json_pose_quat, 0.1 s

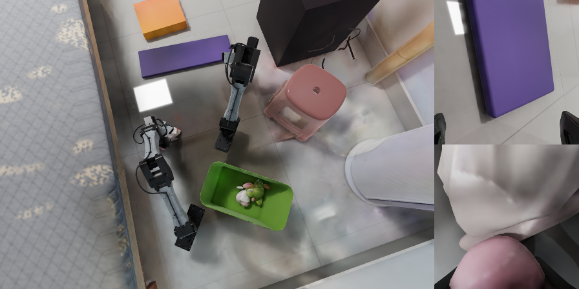R -329 91 20, 3 -3 -100, 100 -5 3, 45. L -147 704 119, -66 32 -68, -31 71 63, 86. Camera 47 -11 1180, -7 18 -98, 93 36 0
{"right": {"position": [-0.329, 0.091, 0.020], "rotation": [0.021, 0.723, 0.690, 0.000], "gripper": 0.045}, "left": {"position": [-0.147, 0.704, 0.119], "rotation": [0.295, 0.268, -0.876, -0.271], "gripper": 0.086}}

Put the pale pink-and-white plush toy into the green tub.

{"right": {"position": [-0.332, 0.093, 0.072], "rotation": [0.010, 0.723, 0.691, 0.000], "gripper": 0.040}, "left": {"position": [-0.147, 0.704, 0.118], "rotation": [0.295, 0.269, -0.876, -0.271]}}
